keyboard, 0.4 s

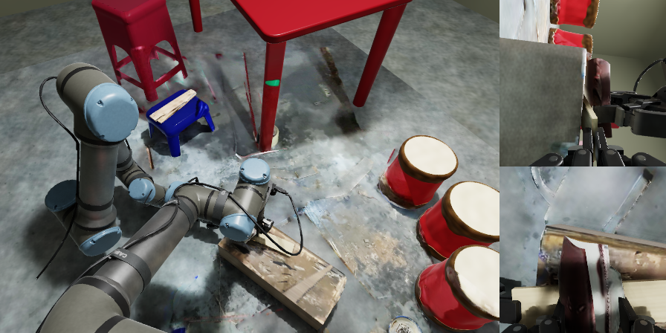R 3 912 417, -1 100 -2, 90 0 -44, 51. L -76 929 446, 89 -15 -43, -8 -98 18, 6. Camera 1034, 0 81 59, 100 0 0

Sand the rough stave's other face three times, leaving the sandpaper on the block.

R> d18 r2 s9 x40 L> x6
